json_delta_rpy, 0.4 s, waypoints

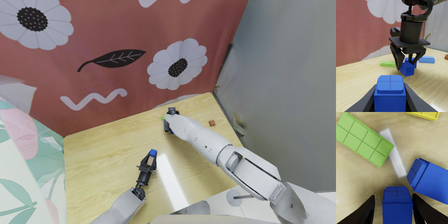R 570 37 25, 19 1 -98, 4 -100 0, 46. L 395 143 85, 94 -32 9, -32 -95 0, 31. Base. Head 0 61. Camera 160 60 962, 49 0 -87, 0 -100 0

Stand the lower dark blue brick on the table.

{"right": {"position": {"x": 1.7, "y": -1.4, "z": 2.3}, "rotation": {"roll": 0.1, "pitch": 0.2, "yaw": -0.9}, "grip": 0.24}, "left": {"position": {"x": 0.0, "y": -0.3, "z": -0.5}, "rotation": {"roll": 0.0, "pitch": 0.1, "yaw": 0.0}, "grip": 0.24}}
